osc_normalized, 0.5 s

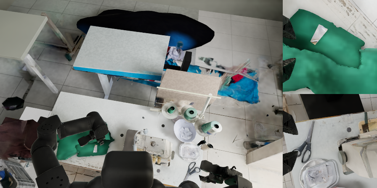R 138 -401 214, 11 29 -95, 94 -35 0, 36. L 339 262 87, 2 20 -98, 82 55 13, 40. Camera 31 -49 1401, 46 2 -89, 4 -100 0

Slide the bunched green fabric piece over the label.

[0.000, 0.000, 0.000, 0.000, 0.000, 0.000, 0.24, 0.041, -0.042, 0.009, 0.021, -0.064, -0.319, 0.07]
